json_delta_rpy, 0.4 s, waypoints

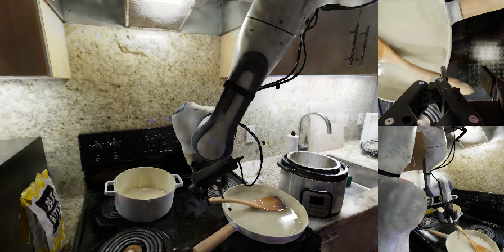R 457 96 92, -4 -32 -95, 15 93 -32, 49. Camera -10 425 490, 87 -44 -23, -45 -89 -2

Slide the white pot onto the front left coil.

{"arm": {"position": {"x": 15.2, "y": 56.0, "z": 46.7}, "rotation": {"roll": 4.3, "pitch": 0.0, "yaw": 27.7}, "grip": 0.54}}
